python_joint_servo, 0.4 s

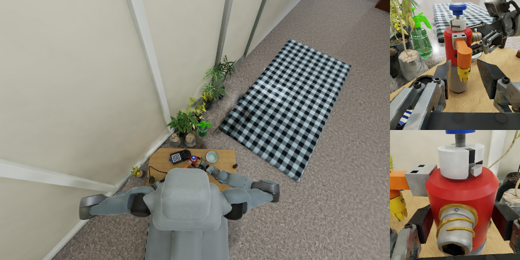R joints -41 35 -56 97 34 27 4, 336 -15 226, 50 82 -26, 85 -52 0, 68. L joints 80 -23 29 -113 -19 -29 -17, 238 72 275, 64 -73 -26, -75 -66 0, 36. Camera -4 -20 1557, 42 -1 -91, 2 -100 2
right.servo_j([-0.711, 0.613, -0.976, 1.691, 0.600, 0.475, 0.064])
right.gripper.move(0.068)
left.servo_j([1.403, -0.406, 0.510, -1.977, -0.334, -0.513, -0.299])
left.gripper.move(0.036)

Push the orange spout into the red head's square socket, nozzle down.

right.gripper.move(0.027)
left.servo_j([1.451, -0.401, 0.470, -1.982, -0.324, -0.521, -0.292])
left.gripper.move(0.037)
